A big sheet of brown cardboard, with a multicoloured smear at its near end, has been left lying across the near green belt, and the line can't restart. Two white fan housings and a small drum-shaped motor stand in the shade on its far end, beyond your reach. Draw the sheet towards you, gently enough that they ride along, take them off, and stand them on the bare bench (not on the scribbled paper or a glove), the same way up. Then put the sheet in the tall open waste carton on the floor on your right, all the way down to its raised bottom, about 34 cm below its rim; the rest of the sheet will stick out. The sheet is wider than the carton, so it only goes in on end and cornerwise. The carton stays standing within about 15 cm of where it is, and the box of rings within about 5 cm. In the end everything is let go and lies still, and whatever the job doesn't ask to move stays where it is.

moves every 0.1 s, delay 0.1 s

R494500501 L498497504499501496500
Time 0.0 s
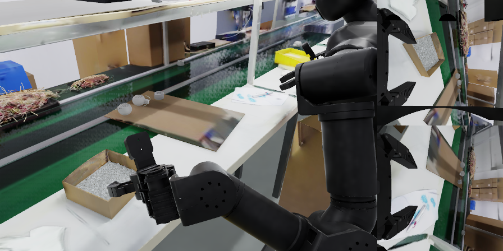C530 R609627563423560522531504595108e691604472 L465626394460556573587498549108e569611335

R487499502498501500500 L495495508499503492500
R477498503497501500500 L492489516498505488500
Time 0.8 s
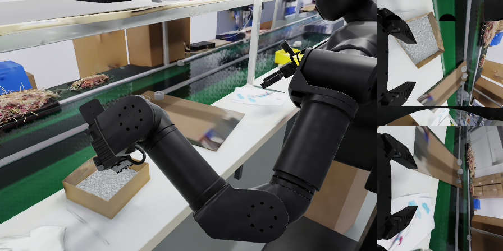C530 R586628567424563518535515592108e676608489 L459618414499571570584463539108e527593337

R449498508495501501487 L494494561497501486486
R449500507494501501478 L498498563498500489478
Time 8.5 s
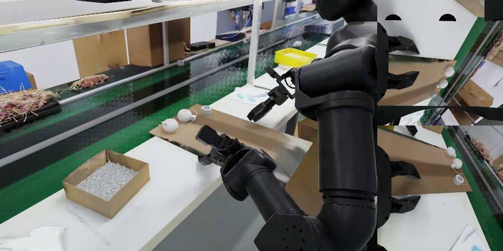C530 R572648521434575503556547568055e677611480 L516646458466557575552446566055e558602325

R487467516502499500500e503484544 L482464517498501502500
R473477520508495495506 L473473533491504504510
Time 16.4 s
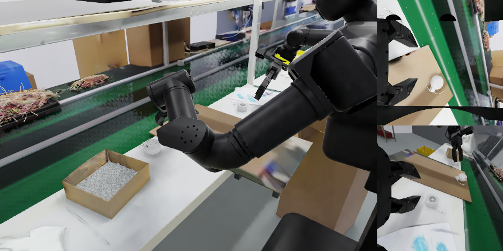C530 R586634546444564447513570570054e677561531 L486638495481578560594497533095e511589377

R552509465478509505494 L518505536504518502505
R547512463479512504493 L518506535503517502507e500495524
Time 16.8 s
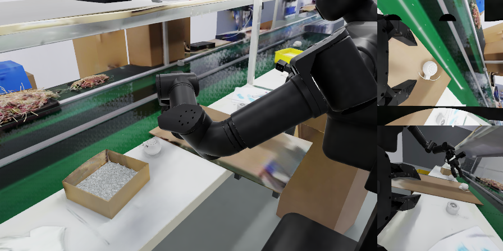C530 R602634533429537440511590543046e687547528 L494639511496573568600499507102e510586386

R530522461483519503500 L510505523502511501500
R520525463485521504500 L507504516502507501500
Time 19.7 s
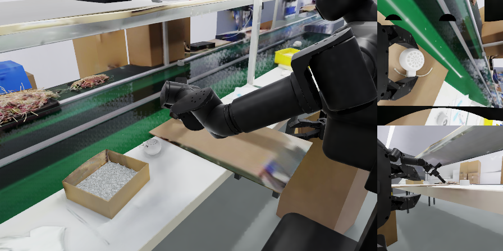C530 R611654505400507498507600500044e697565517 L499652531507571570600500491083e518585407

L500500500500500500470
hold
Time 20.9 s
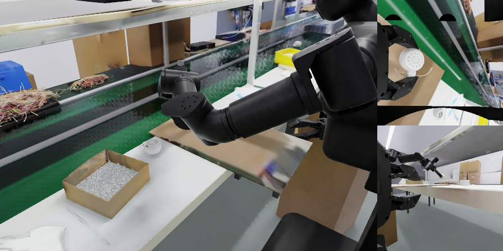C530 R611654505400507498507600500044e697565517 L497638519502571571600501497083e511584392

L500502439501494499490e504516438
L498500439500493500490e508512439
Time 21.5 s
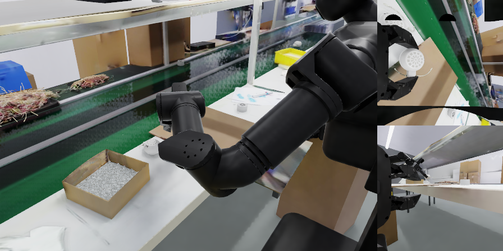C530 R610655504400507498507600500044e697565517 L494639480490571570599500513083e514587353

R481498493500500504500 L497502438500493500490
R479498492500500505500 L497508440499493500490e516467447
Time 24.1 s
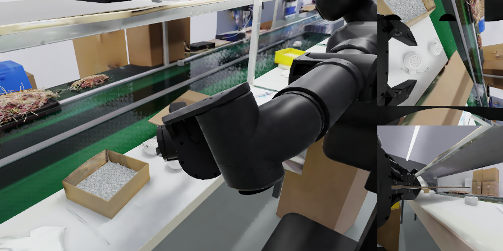C530 R597636511403496476494600504005e692556523 L492635441481570569597500526100e518546323

R508444528511478498496 L491482450
R511449520511478496496 L485487446
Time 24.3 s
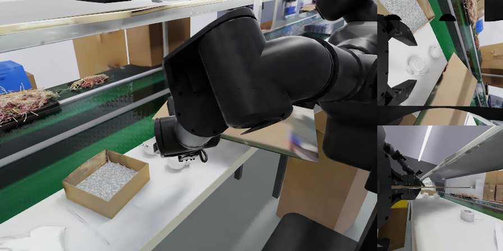C530 R599625517408499461494599509005e689544527 L491629432482570569597500525100e518528325

R512453514511478494496 L482486446
R513461504510479493496e477449501 L481487447
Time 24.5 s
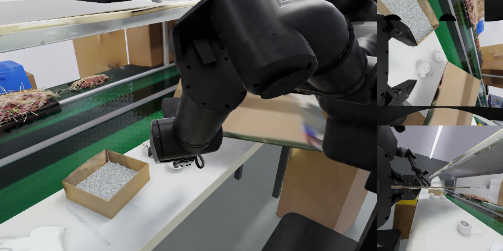C530 R602615520416506446497599516005e685532528 L488626422483570569597500524100e522518326

R513466499510480493496e476452498 L481487448
R514474492510479490496 L484489456
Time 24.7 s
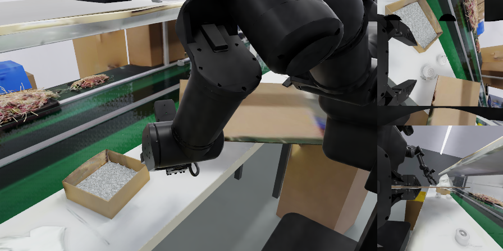C530 R605608521425515436499597524005e681522528 L485623411483570569597500525100e526512325

R513476492511480490496 L486491463
R513476492512481491496 L491493475
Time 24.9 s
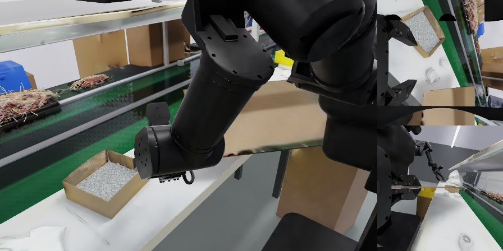C530 R609603520437526427503595531005e676513527 L482621403482570569597500525100e529509325

R515478492512481491496 L492495482
R517479493511481490496 L496497492
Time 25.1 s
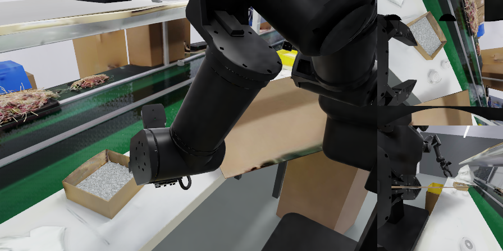C530 R612599518450537422505591540005e672505525 L481620398482571569597500525100e530508324

R518480494511481490496 L497499497
R521482497512481490496
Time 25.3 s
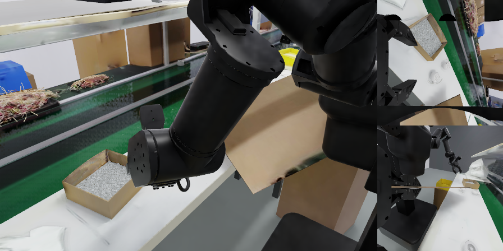C530 R616595517464547420506587549005e667498521 L480619397482571568597500525100e531508324

R523483499512481490496e490475480
R526484501511481490496e493479481
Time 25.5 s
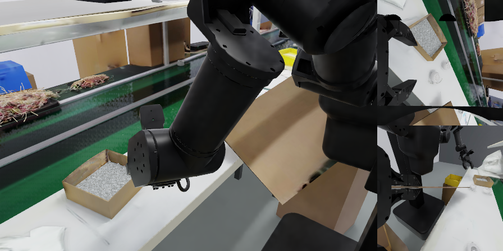C530 R621592517479557421506582557005e664492517 L480619397482571568597500525100e531508324

R528484502511481490496
R533486505511481489496
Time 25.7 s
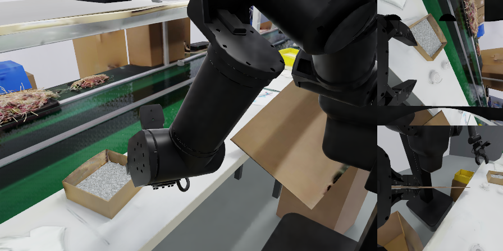C530 R627590518494565424504576565005e663487513 L480619397482571568597500525100e531508324

R536487507510481489496
R540488509509481488496
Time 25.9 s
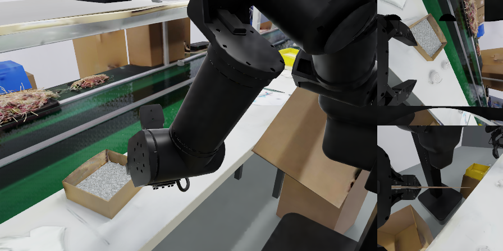C530 R635587520510571430500570571005e660483509 L480619397482571568597500525100e531508324

R544489511508482486496
R547485515507484485496
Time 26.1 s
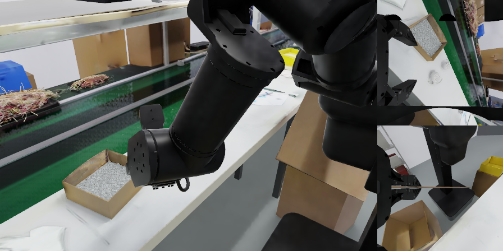C530 R643585522526574438496565576005e659480505 L480619397482571568597500525100e531508324

R549480519507484485496e498490484
R543470526507487486496e498490483
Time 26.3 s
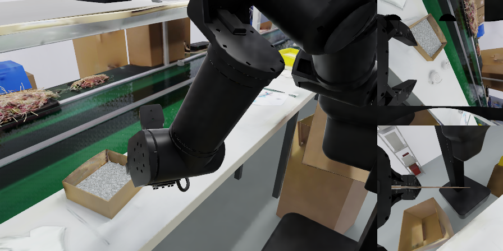C530 R654582526542573446494561579005e657478501 L480619397482571568597500525100e531508324

R536462529506491487496
R527456536509495489496
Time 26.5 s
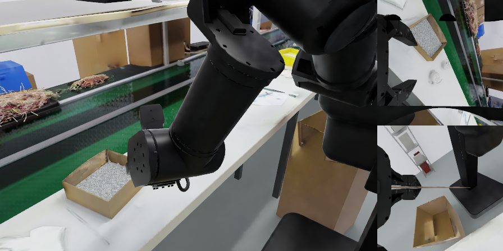C530 R662575532554571454492558581005e657476498 L480619397482571568597500525100e531508324

R520454539511497490496
R512455545514499492496
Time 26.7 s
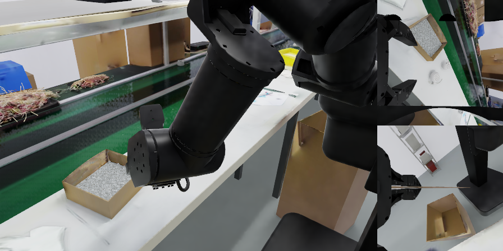C530 R667566540560569461494553585005e655474495 L480619397482571568597500525100e531508324

R506457547515500494496
R499468539514502497496
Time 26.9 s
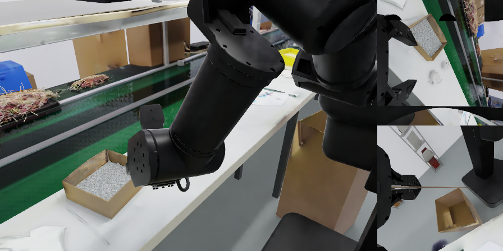C530 R669557549564570469495544590005e653473494 L480619397482571568597500525100e531508324

R493478530513504500496
R491482526512505500496
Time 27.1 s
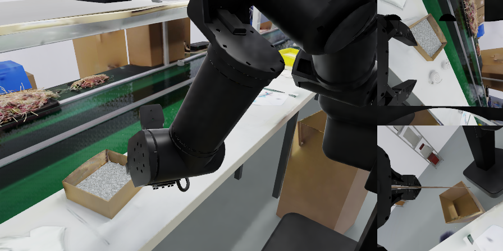C530 R669551557564573475498535594005e652473494 L480619397482571568597500525100e531508324

R490481527511505500496
R494489516506502500496
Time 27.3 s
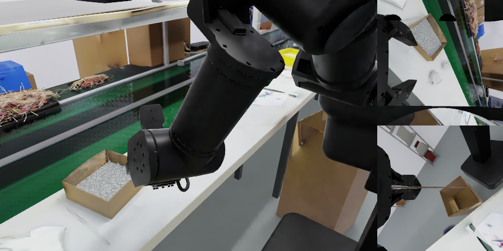C530 R667547562563575479502526597005e650474495 L480619397482571568597500525100e531508324

R498497504
hold
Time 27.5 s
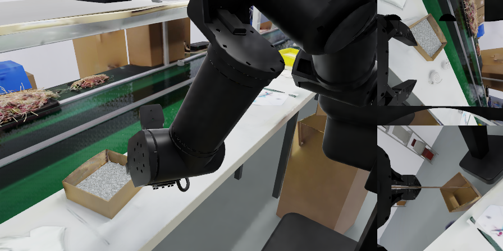C530 R666546565562576481503523597005e649474496 L480619397482571568597500525100e531508324

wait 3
R505509505502503500496
R509517509503505500496
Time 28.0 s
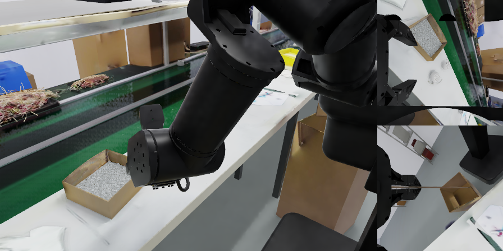C530 R666546565562576481503522598005e649474496 L480619397482571568597500525100e531508324

R512528509503506501496
R511534508503506502496
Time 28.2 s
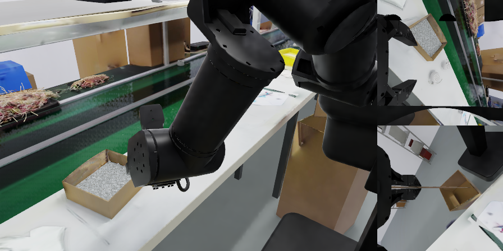C530 R668550567561577481507519598005e649475498 L480619397482571568597500525100e531508324

R508540502502506502496
R505543498501505502496
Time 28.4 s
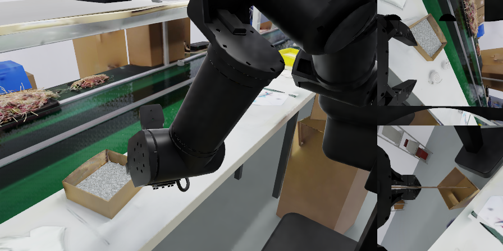C530 R670558569559579481511516598005e650477502 L480619397482571568597500525100e531508324

R499546491501503501496
R494549485502503499496
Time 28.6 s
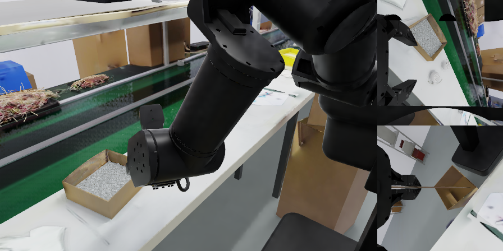C530 R671567569557580480514514598005e651479505 L480619397482571568597500525100e531508324

R491553481502502498496
R491556480503500497496
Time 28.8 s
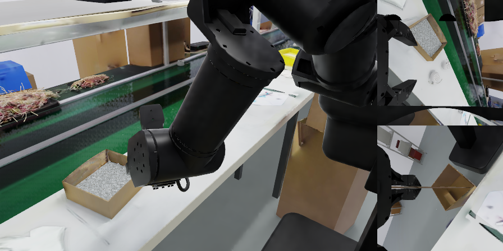C530 R669577566557580481516511598005e650481507 L480619397482571568597500525100e531508324

R491558479502500497496e503523528
R490558480502500497496e505531533
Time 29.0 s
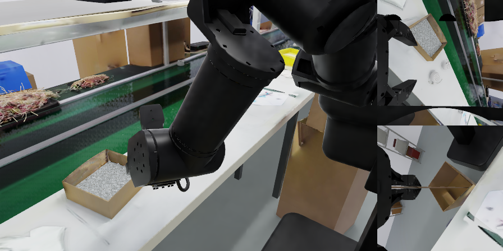C530 R668589562559579484517507598005e649485512 L480619397482571568597500525100e531508324

R490560482501499498496
R491560484500498498496
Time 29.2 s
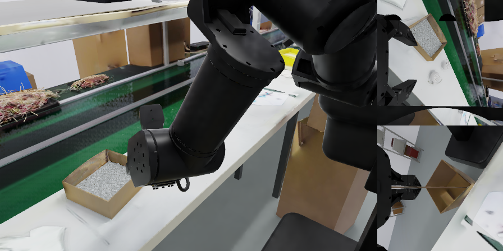C530 R666601559560579486517504598005e650491519 L480619397482571568597500525100e531508324

R494558486
R496556488499499498496
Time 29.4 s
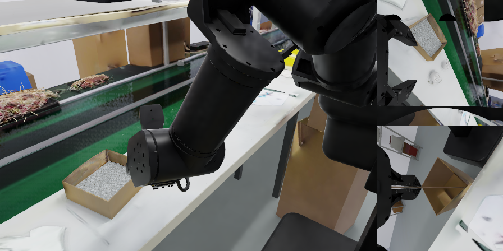C530 R664613557561578488515503599005e649499525 L480619397482571568597500525100e531508324

R498549490
R499542490500500498496
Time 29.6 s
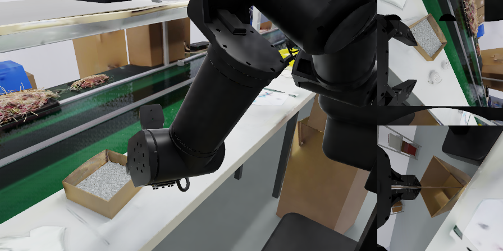C530 R663623555562578489514503599005e646506530 L480619397482571568597500525100e531508324

R500530493
R501521495
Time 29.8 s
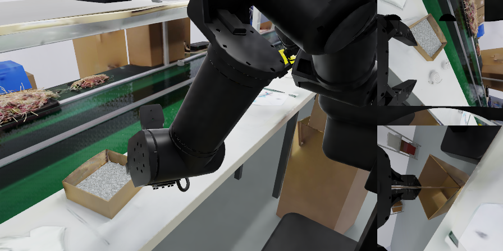C530 R663631553563577489514502599005e644512533 L480619397482571568597500525100e531508324

R501517496
R501517496500499499496
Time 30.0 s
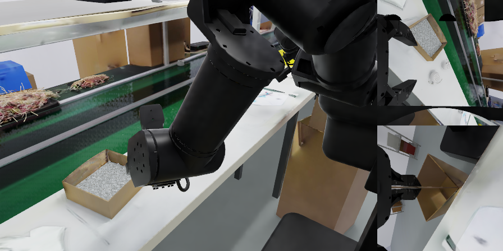C530 R663635553563577489514502599005e643515534 L480619397482571568597500525100e531508324

R501517496
R501517496
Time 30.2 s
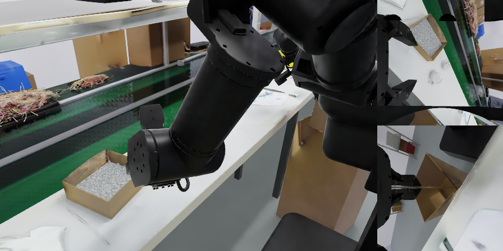C530 R663638552563577490514502599005e642517535 L480619397482571568597500525100e531508324

R500510498
R501503499
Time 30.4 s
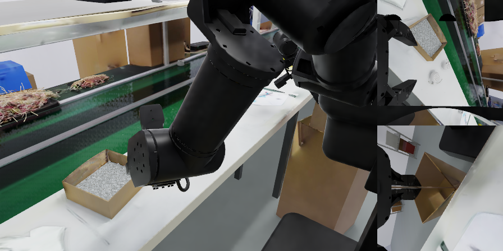C530 R663641551564577490513502599005e641519535 L480619397482571568597500525100e531508324

hold
hold
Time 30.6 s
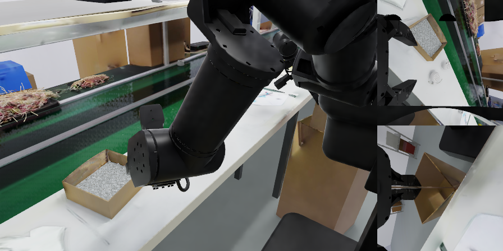C530 R663642551564576490513502599005e640520535 L480619397482571568597500525100e531508324

R500500500501500500523
R500500500501500500523
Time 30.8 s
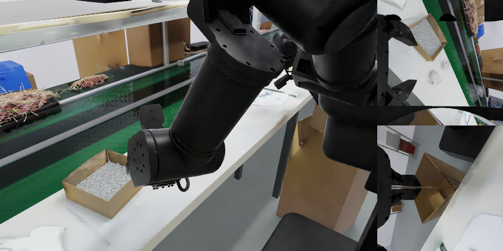C530 R663642551564576490513502599006e640520535 L480619397482571568597500525100e531508324

R500500499500500500518
R500500499500500500507
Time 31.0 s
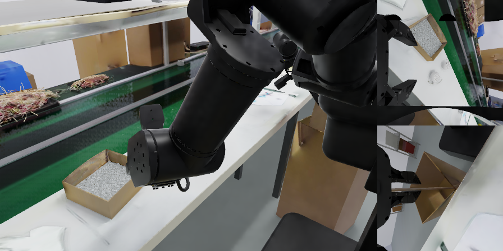C530 R663642551564576490513501599022e640520535 L480619397482571568597500525100e531508324

hold
hold
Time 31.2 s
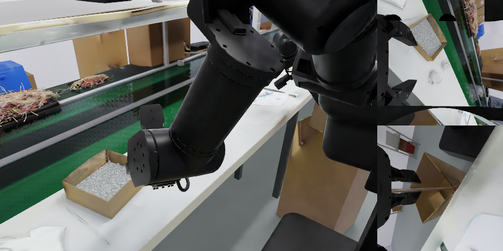C530 R663642551564576490513502599026e640520535 L480619397482571568597500525100e531508324

hold
hold
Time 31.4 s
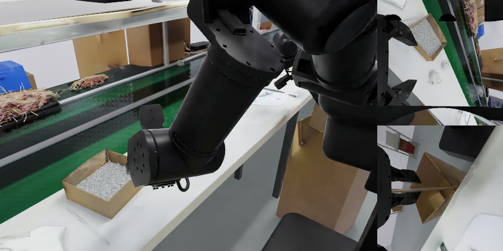C530 R663642551564576490513502599026e640520535 L480619397482571568597500525100e531508324

R492494501500500500507
R484488502500500500507
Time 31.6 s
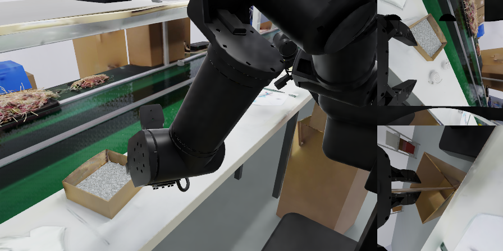C530 R663641551564576490514502599027e640520535 L480619397482571568597500525100e531508324

R469479506501500501520
R461473507501500501516
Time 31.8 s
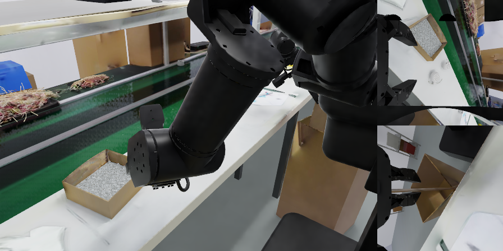C530 R659638551564576490514502599033e637518534 L480619397482571568597500525100e531508324

R458472509501499501524
R460473508501499500517
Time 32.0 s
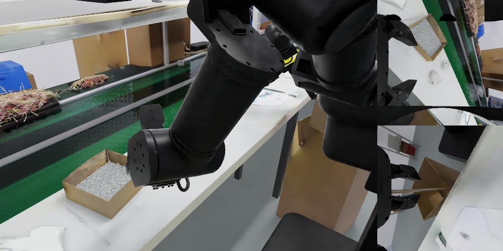C530 R651632552564576489514502599046e633515532 L480619397482571568597500525100e531508324

R471480507501499500516e474488487
R480487506501499500509e480490489
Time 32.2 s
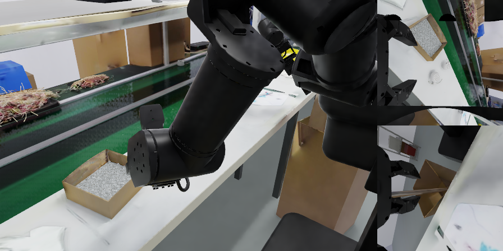C530 R643627553564576490514502599058e628513530 L480619397482571568597500525100e531508324

R493493504501500499505
R499498502
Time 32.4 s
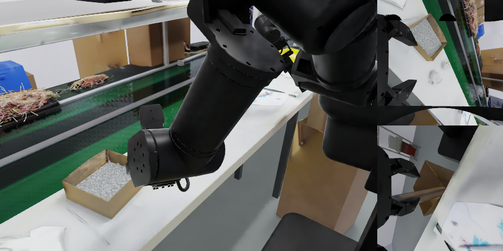C530 R640625554564576490513501599064e624511528 L480619397482571568597500525100e531508324

hold
hold
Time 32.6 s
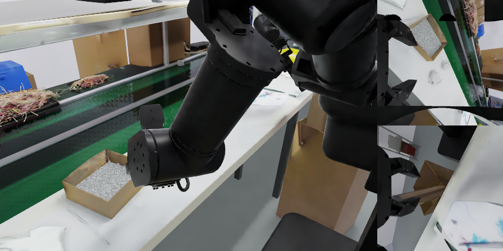C530 R640625554564576491513501599064e624511528 L480619397482571568597500525100e531508324

hold
hold
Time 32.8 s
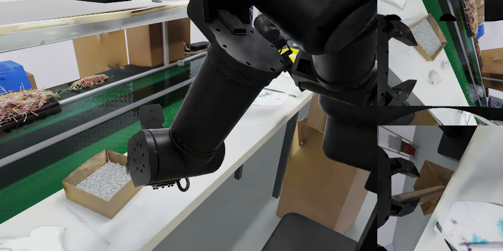C530 R640625554564576491513501599064e624511528 L480619397482571568597500525100e531508324

hold
hold
